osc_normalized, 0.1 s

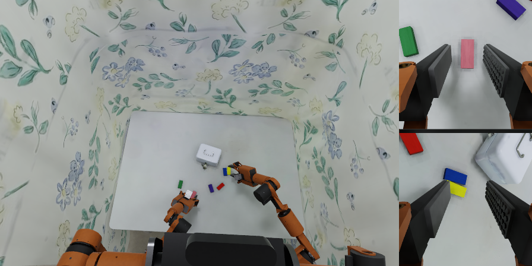R 452 -89 79, 41 42 -81, 79 29 55, 40. L 321 110 43, 45 -21 -87, -41 -91 0, 37. Camera 38 51 1327, 45 3 -89, 6 -100 0

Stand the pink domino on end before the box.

[0.000, 0.002, 0.001, 0.000, 0.000, 0.000, -0.15, 0.004, 0.008, -0.024, 0.003, -0.003, -0.008, -0.05]
